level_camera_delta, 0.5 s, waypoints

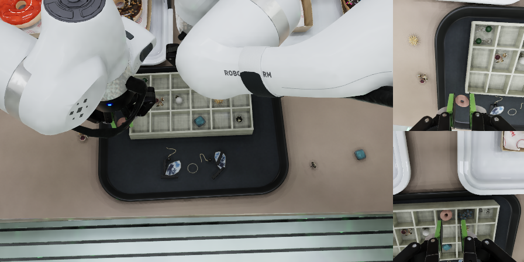R 11 806 429, 0 100 -1, 100 0 0, 29. L -136 798 334, 1 100 -1, 99 -1 15, 21. Camera 866, -1 93 37, 100 1 0

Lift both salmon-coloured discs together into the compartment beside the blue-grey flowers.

R607497414500500500501 L591500568501484500479
